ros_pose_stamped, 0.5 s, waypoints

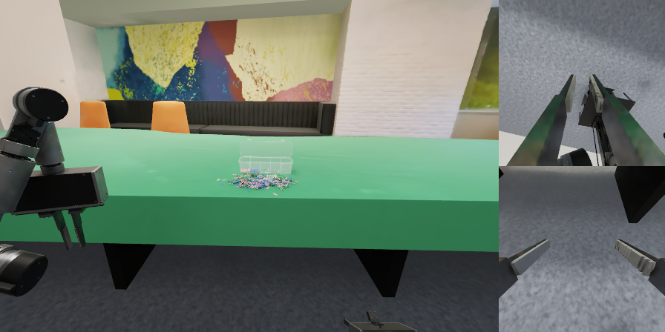R 660 -387 -362, 74 1 -67, 1 -100 -1, 92. L 539 401 73, -1 0 -100, 25 -97 0, 20. Base. Head 0 19. Camera 127 -1 401, 95 0 -33, 0 -100 0
right_pose: {position: {x: 0.6604, y: -0.3865, z: -0.3619}, orientation: {x: -0.913, y: -0.001, z: -0.407, w: 0.006}}
right_gripper: {position: 0.0920}
left_pose: {position: {x: 0.5392, y: 0.4012, z: 0.0729}, orientation: {x: -0.992, y: -0.127, z: 0.007, w: 0.001}}
left_gripper: {position: 0.0195}
base: {forward: 0.0000, left: 0.0000, turn_left: 0.000}
head: {pan: 0.000, tilt: 0.330}

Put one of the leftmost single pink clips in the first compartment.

right_pose: {position: {x: 0.6592, y: -0.3857, z: -0.3627}, orientation: {x: -0.914, y: -0.001, z: -0.406, w: 0.006}}
left_pose: {position: {x: 0.5395, y: 0.4019, z: 0.0967}, orientation: {x: -0.992, y: -0.128, z: 0.007, w: 0.001}}
left_gripper: {position: 0.0189}
